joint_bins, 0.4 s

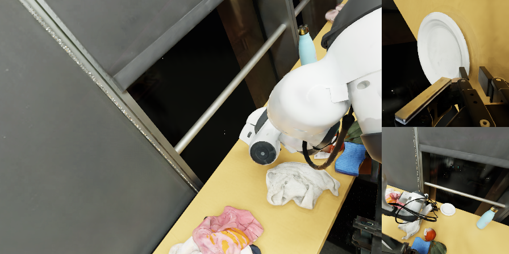R joints 24 86 -41 -80 -51 166 44, 704 -181 48, 38 -69 -61, -30 53 -79, 22. Camera 310 365 743, 69 -44 -58, -72 -52 -46

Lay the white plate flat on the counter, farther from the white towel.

118 140 130 147 130 125 125 64
